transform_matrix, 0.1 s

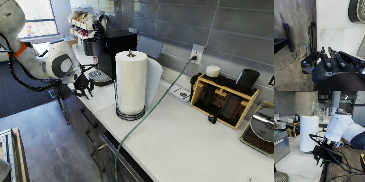R 477 160 49, 28 2 -96, 96 5 28, 24. Camera 263 -571 547, 52 66 -54, 80 -60 2
matrix: -0.057 0.958 0.280 0.477 0.998 0.055 0.015 0.160 0.000 0.280 -0.960 0.049; gripper: 0.024

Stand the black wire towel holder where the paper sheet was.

matrix: -0.086 0.955 0.285 0.474 0.996 0.087 0.012 0.159 -0.014 0.285 -0.958 0.065; gripper: 0.048
